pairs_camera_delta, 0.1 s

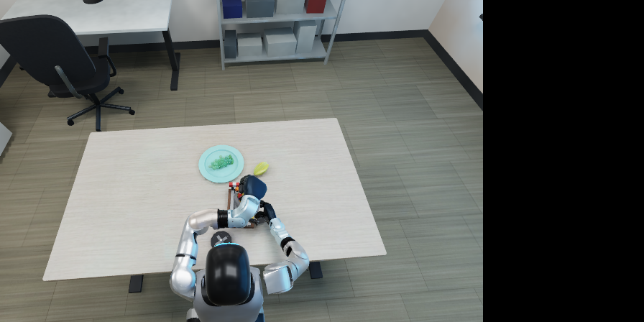R 31 228 1192, -88 -28 -38, -3 -77 64, 58, tips -57 47 113, -56 115 120, -62 49 36. L 23 125 1034, -39 20 90, 63 -66 42, 35, tips 3 60 124, 3 104 131, 42 42 54. Camera 1215, -1 -56 -83

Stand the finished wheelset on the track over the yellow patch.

R: position x=-7 y=-5 z=-4 rotation rx=+0.5 ry=+0.0 rz=+0.0 grip=+6 thumb thumb_x=+0 thumb_y=+0 thumb_z=+0 index index_x=+0 index_y=+0 index_z=+0 middle middle_x=+0 middle_y=+0 middle_z=+0 | L: position x=+0 y=+0 z=+0 grip=-14 index index_x=+0 index_y=+0 index_z=+0 middle middle_x=+0 middle_y=+0 middle_z=+0
